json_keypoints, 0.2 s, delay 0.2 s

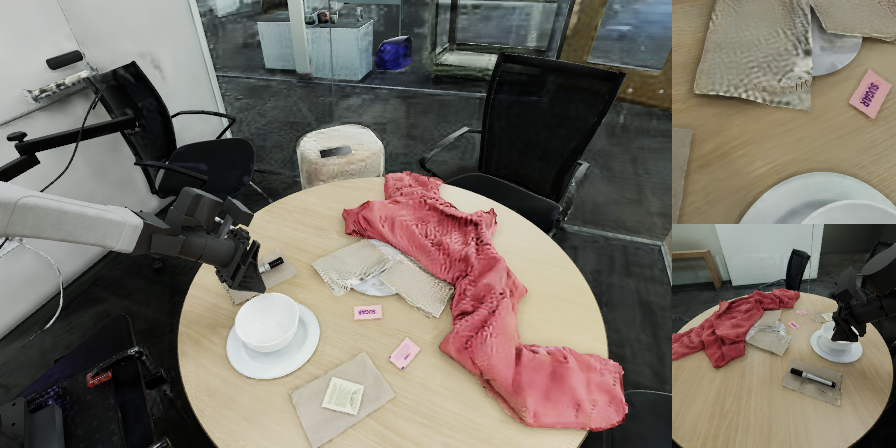R 464 70 100, 71 -16 -69, -1 -98 21, 37. Camera 345 -495 689, 38 68 -63, 84 -54 -8
{"arm": {"points": [378.9, 88.8, 182.2, 464.5, 97.8, 93.8, 464.1, 42.5, 106.0]}}

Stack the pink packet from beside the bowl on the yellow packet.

{"arm": {"points": [467.8, 29.0, 200.1, 545.7, 28.9, 102.8, 524.5, -34.6, 109.1]}}
